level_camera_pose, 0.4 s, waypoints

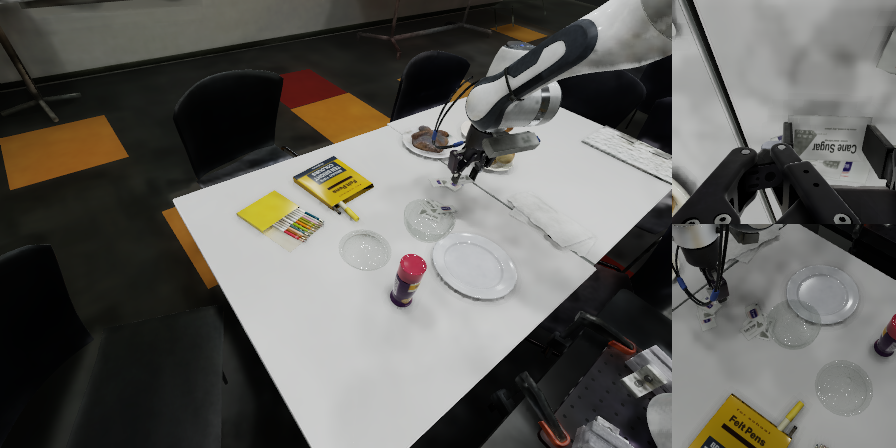R 394 566 746, -1 100 1, -95 -1 -31, 56. Camera 618, 5 72 69, 100 -7 0
R599642437499600501405499469056

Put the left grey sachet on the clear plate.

R594631385500600500400500508015
